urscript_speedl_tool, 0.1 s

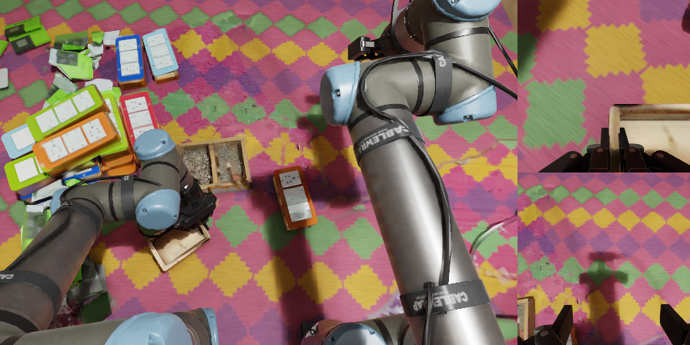R 257 564 520, 1 88 47, 100 -1 1, 88. L -127 912 268, 22 93 -29, -79 0 -62, 11. Camera 974, 2 91 42, 100 -2 0

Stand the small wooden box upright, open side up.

speedl(in_tool([0.000, 0.000, 0.000, 0.00, 0.00, 0.00]), a=5) # right
rq_move(0) # right
speedl(in_tool([-0.037, -0.004, 0.045, -0.01, 0.29, -0.01]), a=5) # left
rq_move(255) # left
